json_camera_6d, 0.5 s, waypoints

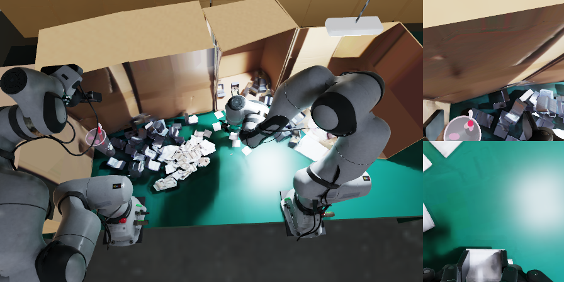R 120 -37 1256, 7 31 95, 98 17 -12, 39. L -479 -155 932, 1 -3 100, 100 -9 -1, 89. Camera 1156, -1 -44 -90
{"right": {"position": [0.120, -0.037, 1.256], "rotation": [0.202, -0.934, 0.294, 0.977, 0.172, -0.125], "gripper": 0.039}, "left": {"position": [-0.479, -0.155, 0.932], "rotation": [-0.087, -0.996, -0.030, 0.996, -0.087, -0.013], "gripper": 0.089}}

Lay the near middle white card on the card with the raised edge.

{"right": {"position": [0.130, -0.011, 1.248], "rotation": [0.000, -0.950, 0.313, 1.000, -0.004, -0.011], "gripper": 0.026}, "left": {"position": [-0.479, -0.155, 0.932], "rotation": [-0.087, -0.996, -0.030, 0.996, -0.087, -0.013], "gripper": 0.089}}
